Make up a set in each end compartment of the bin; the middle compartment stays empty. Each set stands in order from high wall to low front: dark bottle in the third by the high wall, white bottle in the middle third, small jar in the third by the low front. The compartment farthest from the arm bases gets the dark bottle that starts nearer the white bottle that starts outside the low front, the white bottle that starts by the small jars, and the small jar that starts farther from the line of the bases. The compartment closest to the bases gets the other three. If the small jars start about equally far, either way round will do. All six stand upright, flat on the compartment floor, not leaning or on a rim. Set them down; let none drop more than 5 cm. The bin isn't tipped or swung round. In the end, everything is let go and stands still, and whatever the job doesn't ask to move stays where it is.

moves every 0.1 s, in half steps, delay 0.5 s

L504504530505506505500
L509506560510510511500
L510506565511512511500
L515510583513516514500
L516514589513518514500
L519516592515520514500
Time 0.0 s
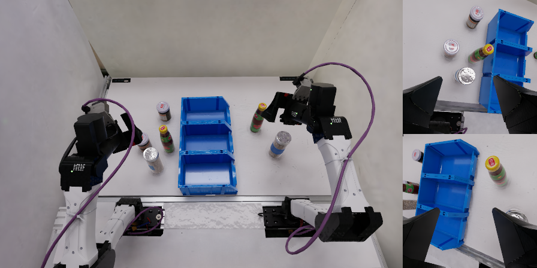C560 R560669370460554574589542518089 L434662346503556583594471517088

L520522596513522514500
L521524599511522513500
L525520594511524513500
L527522594511524513500
L527524594511524513500
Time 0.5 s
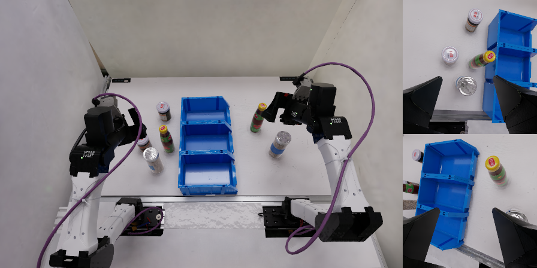C560 R560669370460554574589542518089 L436668357505557582597476511088

L526524588511524511500
L526522590511524511500
L528526590510524511500
L528526588509524513500
L528524590509524513500
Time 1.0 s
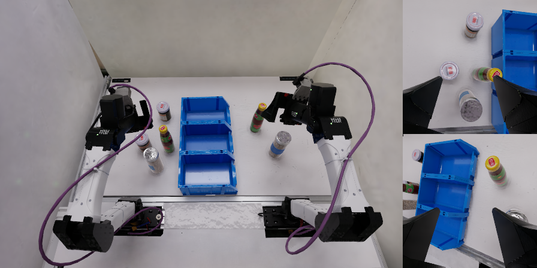C560 R560669370460554574589542518089 L438679373508560579599484502088

L529516593511526511500
L529504593514524510500
L529498599516524510500
L529498599516522510500
L529500599514522510500
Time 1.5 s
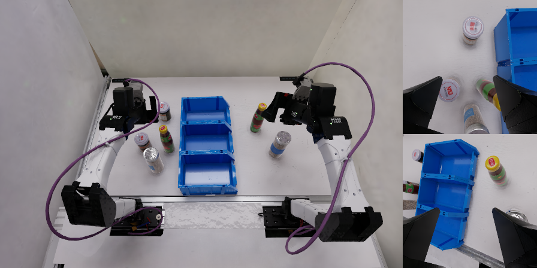C560 R560669370460554574589542518089 L440690387512564576599490493088

L528506588514518508500
L527506578513516506500
L526502565515514504500
L526492559516512502500
L524480550516510500500
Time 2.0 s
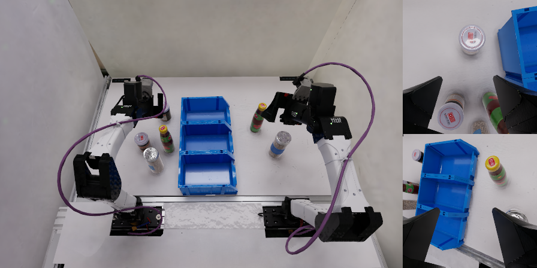C560 R560669370460554574589542518089 L442700401514567572599496484088

L522478541515508500500
L521478537515508500500
L520484532513508499500
L519488530511508499500
L518492527509508498500
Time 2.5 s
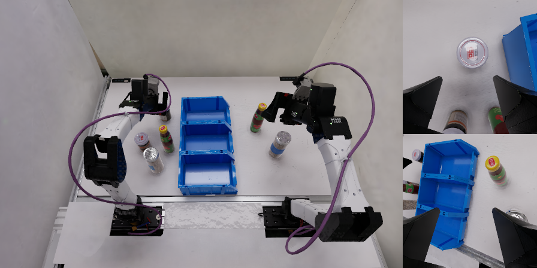C560 R560669370460554574589542518089 L444708409515569571598499480088

L518492526509506498500
L518490526509506498500
L519486524511506499500
L519482522511506499500
L517480521511506499500
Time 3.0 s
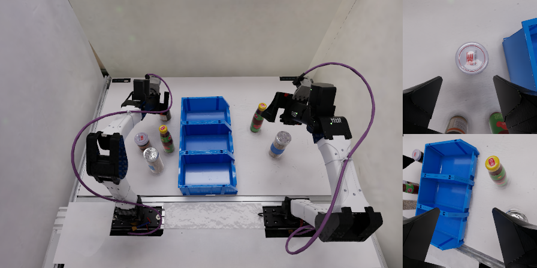C560 R560669370460554574589542518089 L445710411515569571598499480088

L516480519509506498500
L516482519509506498500
L516482519509506498500
L516482519509506498500
L516482519509506498500
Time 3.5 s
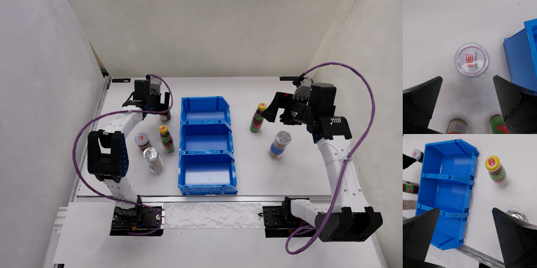C560 R560669370460554574589542518089 L445711412516568571598499480088

L516482519508506500500
L514482516508506500500
L513482514508506500500
L507482512506504500500
L506482510506504500500
L506484510506504500500
L506484510506502500500
L506484510
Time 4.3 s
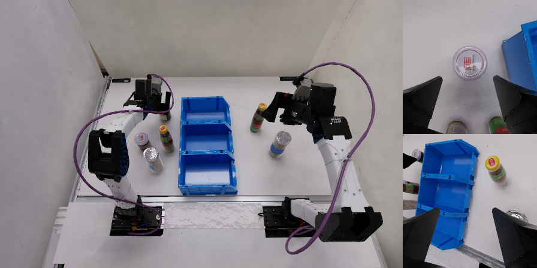C560 R560669370460554574589542518089 L446711413517568572598499478088

L504484507
L504486507
L504486507
L504486507
L504486507
L504486507
L504486507
L505486505
L505488505
L503490505
L501492502
L501492502
L501492502
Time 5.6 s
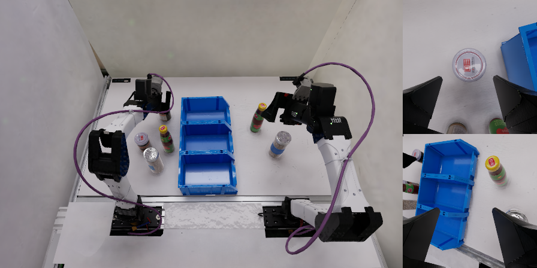C560 R560669370460554574589542518089 L446710413517566573598499478088

L508498525506502500500
L514504547513504499500
L515520552510502501500
L511540542506502502500
L507542527
L503532519499498502500
L501516513502498501460
L498506508502498501460
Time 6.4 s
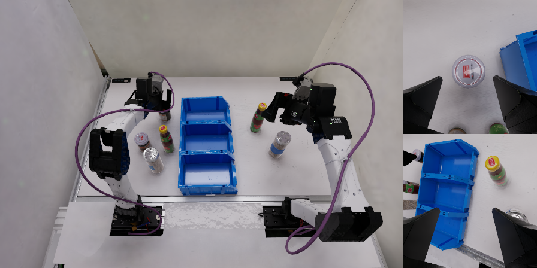C560 R560669370460554574589542518089 L448711418518563575597499477088

L497500505502498501460
L497498503502498501460
L497498503502498501460
L497498503502498501460
L497498503
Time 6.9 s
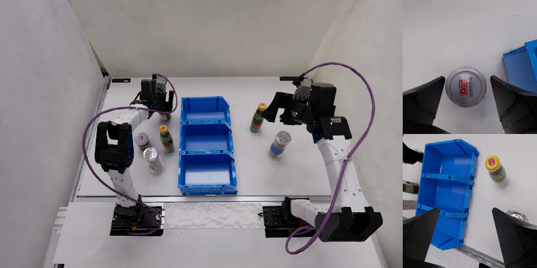C560 R560669370460554574589542518089 L449718421519564574597500476063

L497498503
L497498503
L497498503
L497476503
L498452501
L502416499
L505380497504502499490
L516348494509504498490
L523330485511506499490
L520358480509506498490
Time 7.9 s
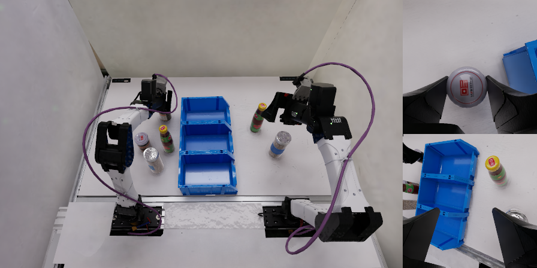C560 R560669370460554574589542518089 L449717421518565574597500476063

L527352476511506499490
L534350474511508499490
L552352475511508499490
L570350479514508495490
L582382480514506495490
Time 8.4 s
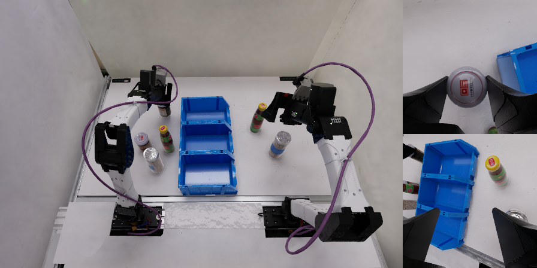C560 R560669370460554574589542518089 L452703421519566572597500474063

L584418481510504494490
L573454484505502495490
L572476488503500497490
L574482495503500497490
L571478498505498495490
